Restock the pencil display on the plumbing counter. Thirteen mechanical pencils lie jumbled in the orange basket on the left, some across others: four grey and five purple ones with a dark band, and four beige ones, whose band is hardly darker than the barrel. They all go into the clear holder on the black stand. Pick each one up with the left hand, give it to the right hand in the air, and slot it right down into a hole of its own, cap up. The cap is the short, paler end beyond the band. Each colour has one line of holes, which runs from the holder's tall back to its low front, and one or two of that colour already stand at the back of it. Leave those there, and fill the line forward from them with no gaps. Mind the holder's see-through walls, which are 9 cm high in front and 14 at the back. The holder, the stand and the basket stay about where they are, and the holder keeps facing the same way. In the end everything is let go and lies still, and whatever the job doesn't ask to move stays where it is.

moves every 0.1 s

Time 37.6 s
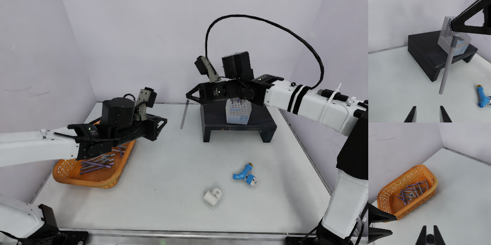C541 R506587390418540542556534576007 L482604375557535574582481446025

R591462510519506487493 L458555551458466500500
R587470508518505485494 L451557544456463499500
R583479508516504484493 L446558537456461498500
R575487516513502485493 L441557528457459498500
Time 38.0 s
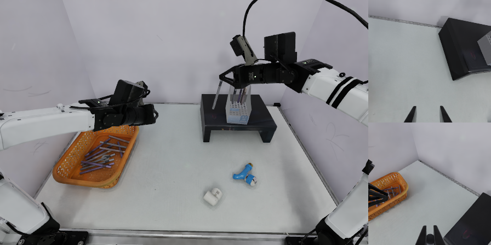C541 R534574398428537559566512574007 L470613391534561572593465486025

R568488522511500487493 L438555522459457497500
R551491534508498490493 L436552513460456498500
R537498545505496493493 L434549507461455498500
R520521550499494495493 L432546500462453499500
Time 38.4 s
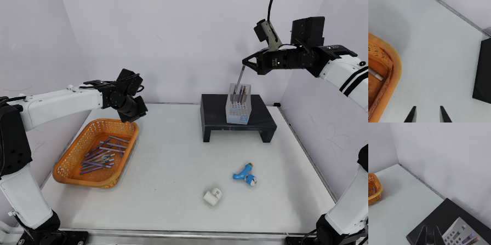C541 R552566412434534567570497571007 L454621400511581558586463534025

R512540549494493496493 L431543493463452499500
R506550538493494498493 L432540486464452500500
R502546530496494499493 L434537480465453501500
R501537520498495500493 L441533476469458502500
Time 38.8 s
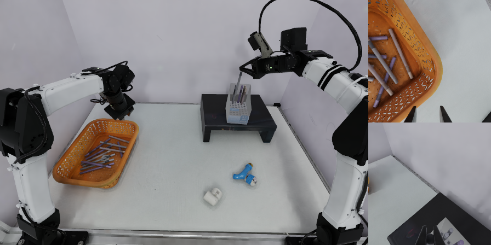C541 R556579425434540564569499572007 L438627403496592539565473571025

R500531517501495501494 L448530474471462503500
R503530511500496501494 L456533472474467503500
R504532507499497500494 L461537475476470503500
R504529504499497500494 L470541477480478503500
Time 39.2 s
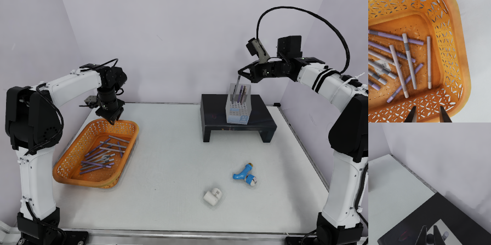C541 R557586429433539564569499573007 L424633400486598516536490593025

R503525502499497500494 L478542481484484502500
R502521501499497500494 L487533484488491502500
R502519500498497500494 L491527484490494502500
R502517499498497500494 L492523487491495502500
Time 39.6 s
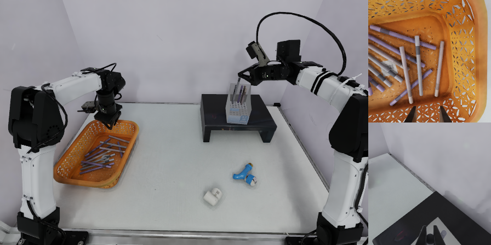C541 R557589430433538564568497573007 L422637398485598510529494596025

R501516498498497500494 L492521489492496502500
R501517498497497500494 L492521489492496502500
R500516497497497500494 L492521489492497502500
R500515497497497500494 L492519490492497502500
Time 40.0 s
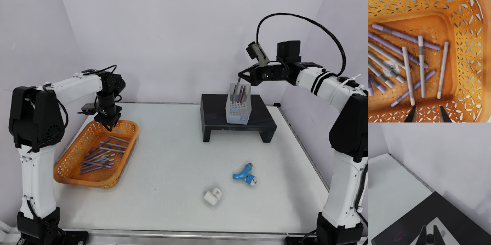C541 R557589431433537564568497573007 L421639397485599507527497596025

R500515497497497500494 L494514492494498502500
R500514497497497500493 L497506495497499501500
R500509498498498500494 L499500496
R499505499 L500497498
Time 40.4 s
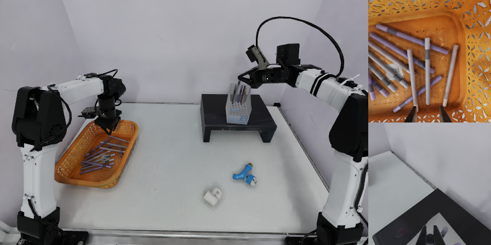C541 R558592430432539562567498575007 L420643396484599503525501597025

R499503499 L500496500
L500497500
L500497500
L500497500
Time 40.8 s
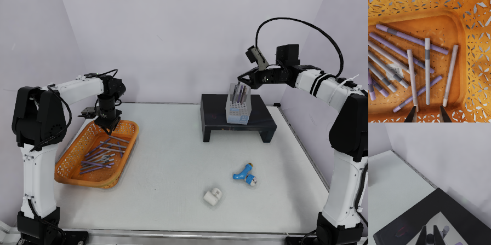C541 R557593430431539561566499575007 L420643396484599503525501597025

L500497500
L500497500
L500497500
L500497500
R501500500 L500497500
R501500499500501500494 L500497500
L500497500
L500497500
R501495500 L500497500
R501494500 L500497500
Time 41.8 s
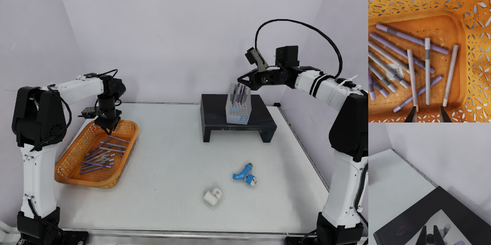C541 R558594430431540561566500575007 L420643396484599503525501597025

R501494500 L500497500
R501494500 L500497500
R501495500 L500498500
R501495500
R501495499
R501495499
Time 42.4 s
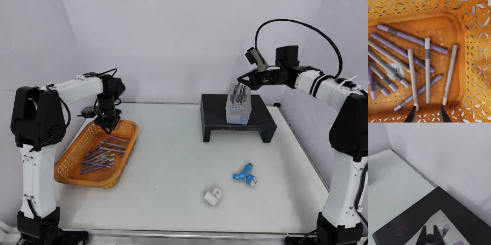C541 R558594430432540561566499575007 L420642396484599504525501597025

R501495499
R500496499
R500496499
R500496499
R500496499
R500496499
R500496499
R500496499
R500498499
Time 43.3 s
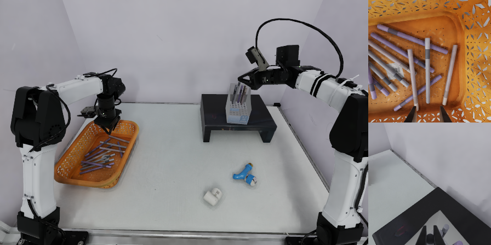C541 R558593430432539562567499575007 L420642396484599504525501597026

hold
hold
hold
hold
R500506502 L500516500
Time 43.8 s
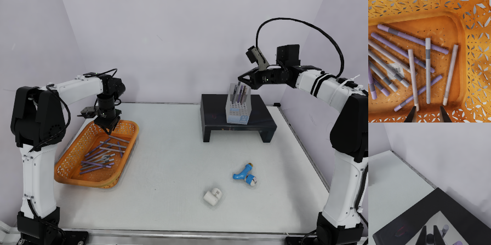C541 R558593429432539562567498574007 L420642395484599503525501597026

R500510503498500500494 L500532499
R499514504 L500541499500499500500
R499519505496500499494 L501540505
R499522505495500499494 L503532511504499499500
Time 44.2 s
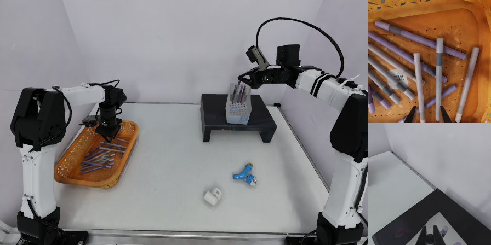C541 R558592430432538562567498574007 L419652392483599500525504597026

R500525506494500499494 L503529511504499499500
R499525506494500499494 L503527509
R499525506494500499494 L502529506
R500525506494500499494 L502527505
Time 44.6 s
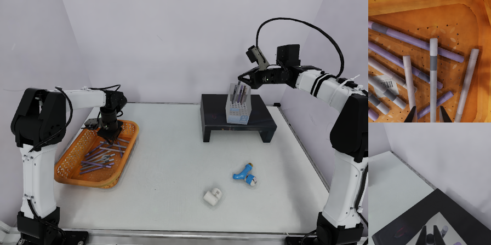C541 R558592430432538562567498574007 L419657394484599504525501597026

R499525506494500499494 L502525504
R499525506494500499494 L501520503
R499523505495500499494 L501516502
R500516503496500499494 L501514501
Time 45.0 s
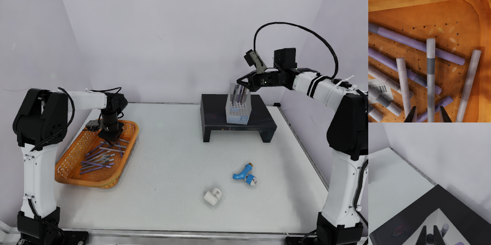C541 R558598431432541561567501574007 L420659394484599505525500597026

R500506500 L501514500
L501514500
R500497498 L501513499
R499497498 L501508499
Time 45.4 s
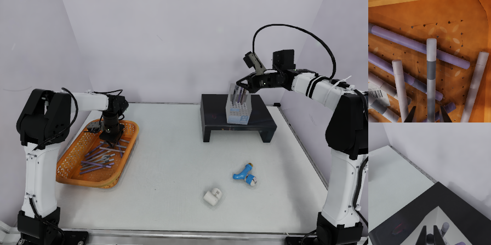C541 R558600431432542560567502574007 L420662394484599503525502597026

R500497499 L501502500
R500496499
R500496499
R499496499
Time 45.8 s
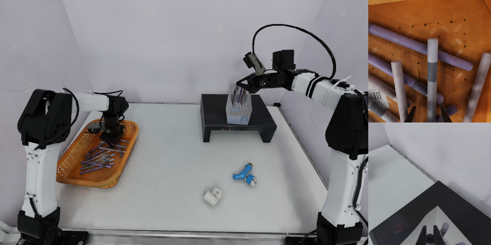C541 R558600431432543560567502574007 L420663394484599502524502597026

R499495499
R499495500
R499495500
R500500500 L500499501500500500475
R500505501499500500494 L500499501500500500475
R500506501 L500499501500500500487
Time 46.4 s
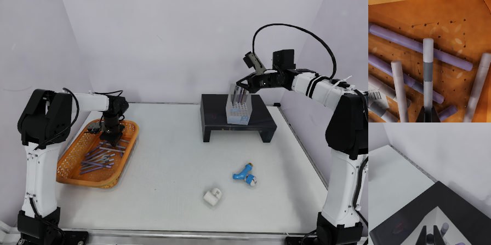C541 R558600431432543560567502574007 L420663394483599502524502597007

R500507501 L500499501500500500494
R500507501 L500498501500500500494
R500507501 L500497501501500500494
R500507501 L500481500
R500507501 L500466499
R500507501499500500515 L497438494501500502494
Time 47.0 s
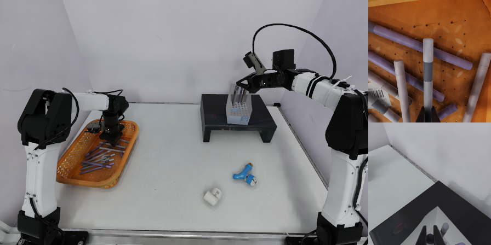C541 R558600431432543560567502574008 L420661394483599501524503597007

R500507501499500500515 L496413490503500504494
R500495501499500500514 L497398490506503512494
R500483501 L499395489508504519494
R495472495498500501527 L516414494510515518494
